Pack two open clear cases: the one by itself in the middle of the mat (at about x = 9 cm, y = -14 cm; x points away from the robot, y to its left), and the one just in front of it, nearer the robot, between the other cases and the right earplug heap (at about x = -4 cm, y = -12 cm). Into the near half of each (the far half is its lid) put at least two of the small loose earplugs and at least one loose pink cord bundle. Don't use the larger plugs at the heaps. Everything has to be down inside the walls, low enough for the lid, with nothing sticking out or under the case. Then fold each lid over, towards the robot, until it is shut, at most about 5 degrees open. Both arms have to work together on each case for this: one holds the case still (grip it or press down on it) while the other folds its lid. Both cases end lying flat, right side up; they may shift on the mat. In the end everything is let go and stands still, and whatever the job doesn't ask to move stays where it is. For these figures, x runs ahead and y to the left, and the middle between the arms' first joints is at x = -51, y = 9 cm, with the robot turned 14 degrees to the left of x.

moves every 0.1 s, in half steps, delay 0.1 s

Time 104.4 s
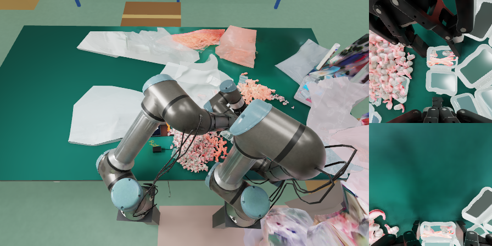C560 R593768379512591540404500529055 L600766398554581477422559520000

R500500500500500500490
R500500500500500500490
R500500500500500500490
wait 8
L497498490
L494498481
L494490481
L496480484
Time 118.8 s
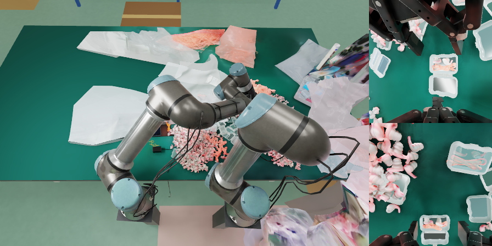C560 R606762405505591542401500510063 L609760425550586488414551505000

R503502508 L503498512500498502500
R503502508 L503498512
R503500508 L501500510
R503500506 L501500510
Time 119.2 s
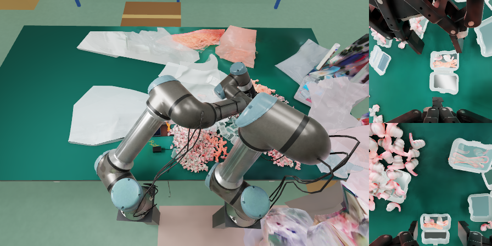C560 R606762406504591542400500510063 L609760427550586488414550504000

R503500506500498500500 L501500510
R501500506 L501500510
R501500506 L501498510
R501500506 L503498510500498500500
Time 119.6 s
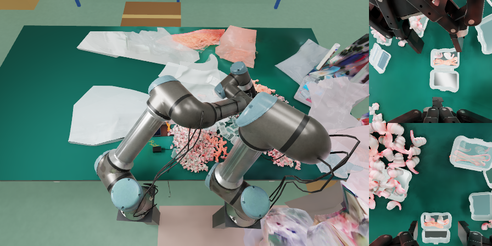C560 R607762406504591542400500510063 L609760428549586488413550504000

R501500506 L503498510
R503500506 L503498510
R503502506500498500500 L501500510
R502502504 L501500508
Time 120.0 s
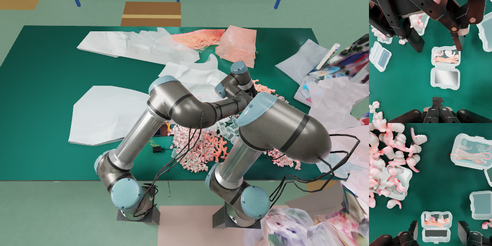C560 R607762407504591542400500509063 L610760429549586489413550504000

R500500504 L501498506
hold
hold
hold
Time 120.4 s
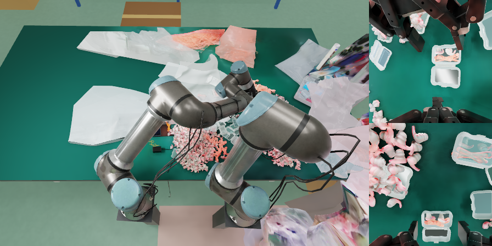C560 R607762407504591542400500509063 L610760430549586489413550503000

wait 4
R500508500 L500504496502500504500
R502514500 L501506494505500506500
R502518500 L503508492505502506500
R502520498 L505508487505502506500
R502518498 L503506490505502506500
